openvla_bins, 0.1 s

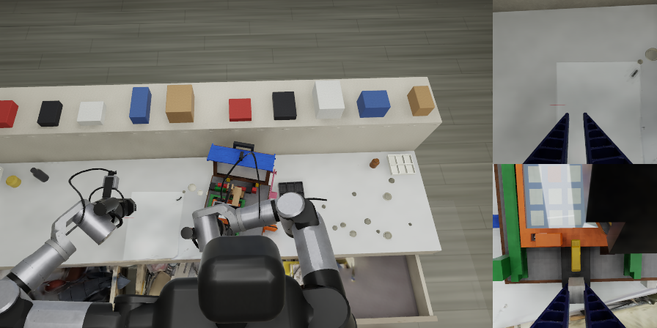R -101 260 1266, 6 18 98, 98 16 -8, 16. L -426 138 1197, -2 -11 99, 100 -2 2, 18. Camera 1341, 1 -42 -91

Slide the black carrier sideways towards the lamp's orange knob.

128 128 128 128 128 128 30 128 128 128 128 128 128 47
